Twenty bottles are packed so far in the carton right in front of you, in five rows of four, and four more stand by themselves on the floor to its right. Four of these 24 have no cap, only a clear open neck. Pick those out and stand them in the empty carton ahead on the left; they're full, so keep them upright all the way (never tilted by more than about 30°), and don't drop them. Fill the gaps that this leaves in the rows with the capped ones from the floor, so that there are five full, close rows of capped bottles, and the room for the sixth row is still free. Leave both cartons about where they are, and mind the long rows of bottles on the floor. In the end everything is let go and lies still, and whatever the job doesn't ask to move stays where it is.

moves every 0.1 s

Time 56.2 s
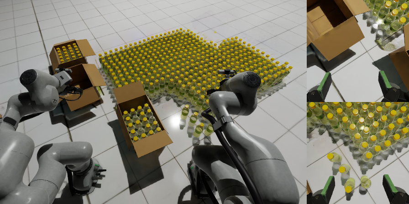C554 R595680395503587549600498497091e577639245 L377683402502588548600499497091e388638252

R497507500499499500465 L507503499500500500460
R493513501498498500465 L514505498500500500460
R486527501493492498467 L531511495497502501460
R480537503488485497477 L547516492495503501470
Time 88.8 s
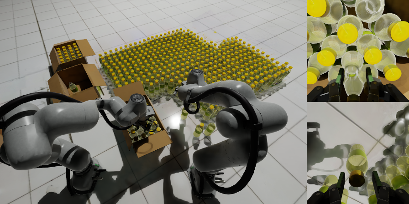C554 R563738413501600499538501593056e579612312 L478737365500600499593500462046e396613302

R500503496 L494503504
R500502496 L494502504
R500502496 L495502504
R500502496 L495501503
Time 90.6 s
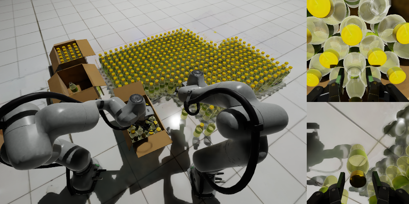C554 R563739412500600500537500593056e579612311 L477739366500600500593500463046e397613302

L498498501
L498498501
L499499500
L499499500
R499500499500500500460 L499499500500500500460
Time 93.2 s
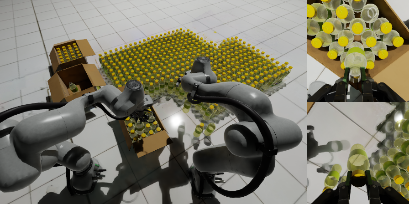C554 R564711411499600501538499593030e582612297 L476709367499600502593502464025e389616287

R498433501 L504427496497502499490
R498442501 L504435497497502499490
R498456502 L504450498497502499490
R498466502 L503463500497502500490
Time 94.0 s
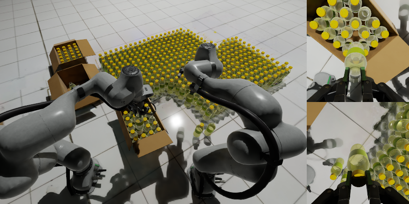C554 R563693411499600501537499593030e583613292 L477689365500600502593500464025e387617283

R498492503 L501493504
R499495504 L501493504
R499499503 L501493504
R500501503 L501493504
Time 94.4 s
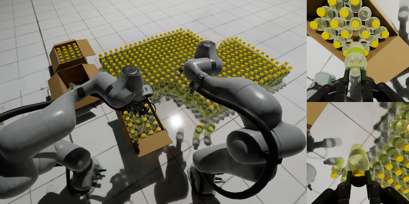C554 R563691411500600501537500593030e583613293 L477689365500600502593501464025e387617284

R500502502 L501493504
R501502501 L502493503
L503496502
L503498501
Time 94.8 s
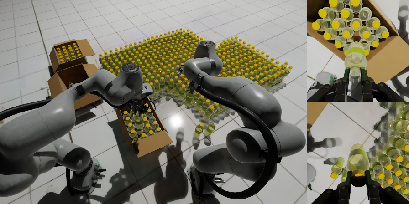C554 R563691412500600500537500593030e583613293 L476687366500600501593501463025e387617285

L503500499
L502501499
L502501498
L501500498
L501500499
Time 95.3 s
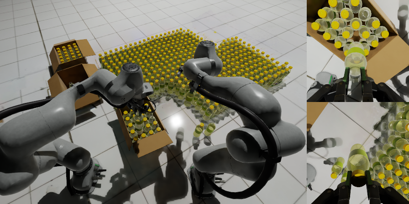C554 R563691412500600500537500593030e583613294 L477687366500600501593501463025e387616285

hold
hold
L501500499
L502500499
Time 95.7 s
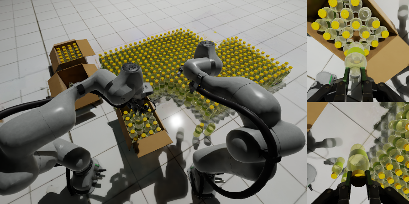C554 R563691412500600500538500593030e583613294 L477687366500600501593501463025e387616286

L502500499
hold
hold
hold
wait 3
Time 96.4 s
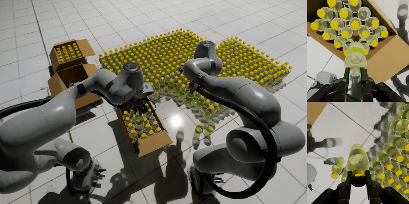C554 R563691412500600500538500593030e583613294 L477687366500600500593500462025e387616286

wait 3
R498492499 L497494501
R497484499 L494487503
R485476493 L479481514
R473471486 L466478523
R459473478 L448481535
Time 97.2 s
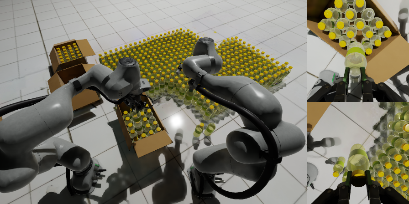C554 R560686411501600500538499593030e583613293 L471683370499600499593501463025e386616287

R450477473 L436485541
R446484470 L428491545
R444489469 L424497546
R444493469499501503490 L423502545
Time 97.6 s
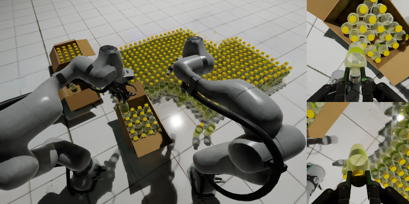C554 R545681404503600501537498593030e583614289 L451678384499600499593500463025e383616286

R444496469499501504490 L423504544
R445498468499501504490 L424504543
R445499468498500503490 L425504543
R446500467498500503490 L427503544
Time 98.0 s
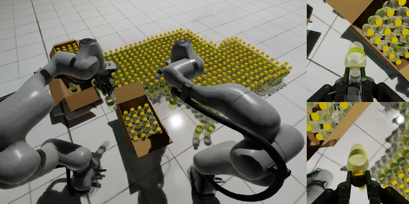C554 R530680396502600502537498593030e582614287 L427678397499600499593500464025e382616287

R446501467498500503490 L429504546
R446500468498501503490 L431504549
R446499469498501503490 L433503553
R446499470498501503490 L433501555
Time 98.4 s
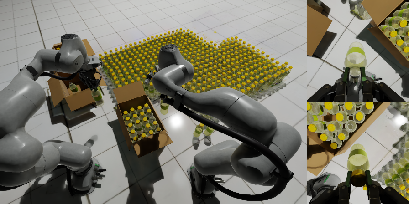C554 R515680386502600502537497593030e582614286 L403679408499600499593500464025e382615292

R445499471498501503490 L433500557
R444500472498501503490 L433499557
R443502473498501503490 L433499558
R442504475497500503490 L432499559
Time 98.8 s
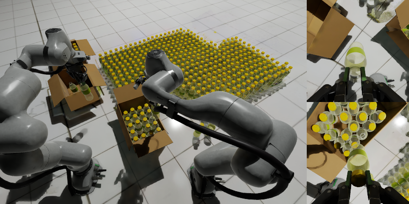C554 R501680377502600503537497593030e580614287 L381680422500600499593500464025e382613303

R441505476497500503490 L432499559
R442507478497500503490 L431500560
R444509479497501503490 L432500560
R450511483498501503490 L436502557
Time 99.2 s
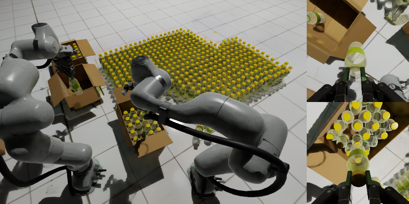C554 R487681369503600502537497593030e577613290 L359680435499600499593500464025e382612318

R456513486498501504490 L441503555
R467514491498501504490 L451505550
R476514495498501504490 L457506546501502498490
R484510498498501503490 L467509538501502497490
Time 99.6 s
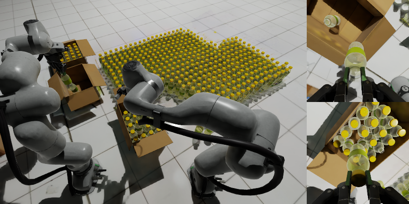C554 R479685366503600502537497593030e574613293 L342682446498600499593502464025e380615333

R488507499498501503490 L473511532501502497490
R490504499498500503490 L484511523501502497490
R491502499499500503490 L491511516502502497490
R491502499499500504490 L498506511502502497490
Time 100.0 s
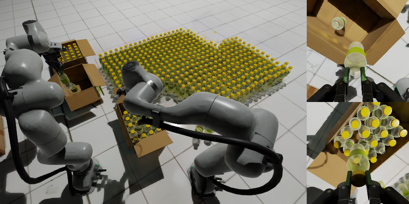C554 R479686366503600501537498593030e574613294 L335686451497600497593501464025e379617341

R491502499499500503490 L501502508503502497490
R492502499499500503490 L502499506503501497490
R492502499499500503490 L502499506503501497490
R492502499499500503490 L502499505503501497490
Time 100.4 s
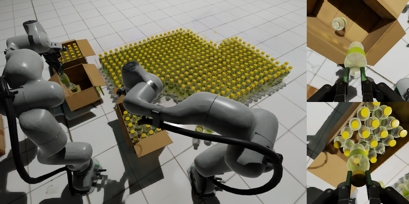C554 R479686366503600501537498593030e574613294 L335686452497600497593502464025e379618342

R492502499499500503490 L502500505503501497490
R492502499499500503490 L502500505503501497490
R493502499498500503490 L502500504503501497490
R495502499 L502500504503501497490
R497502500 L502500504503501497490
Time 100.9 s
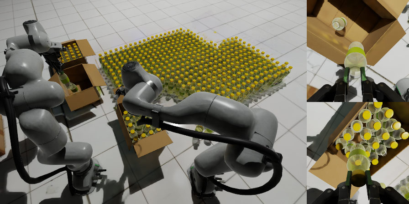C554 R477686365501600500538499593030e574613295 L335686452497600497593502464025e379618342

L502500505503501497490
L502500505503501497490
L502500504503501497490
L502500504502501498490
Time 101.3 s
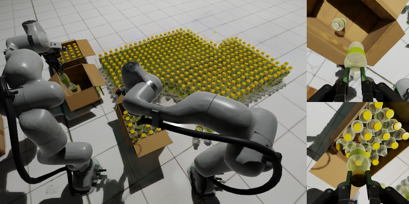C554 R477686365501600500538500593030e573613295 L335686452498600498593501464025e379618342

L502500504502502498490
L502500504502502498490
L502500504502501498490
L502501504502501498490
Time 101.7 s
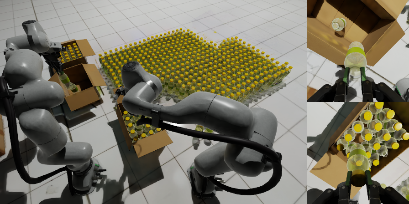C554 R477686365500600500538500593030e573613295 L335686452498600498593501463025e379618342

R501499501 L502501504502501498490
R501506501 L502509504502501498490
R501513501 L502517504502501498490
R501522500 L502531504502501498490
R502530499 L503543503502501498490
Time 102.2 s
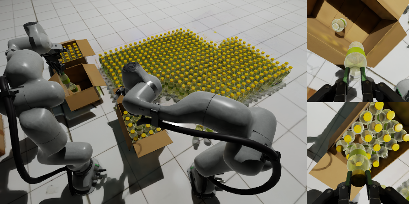C554 R476689366500600499538501593030e573613296 L335690453498600498593501464025e379618343

R503527498 L504540501502501498490
R504528498 L504543500502501498490
R504527498 L505544499503501498490
R504524498 L505538499503501497490
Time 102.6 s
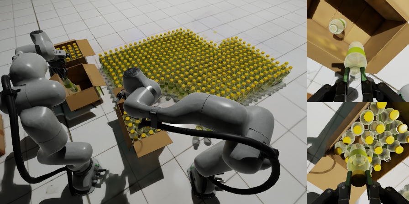C554 R476696366500600499538501593030e572613297 L334702454498600497593501464025e379619345

R504526497 L506541498503501497490
R504527497 L506544498503501497490
R504524497 L506539499503501498490
R504527497 L506542498502501498490
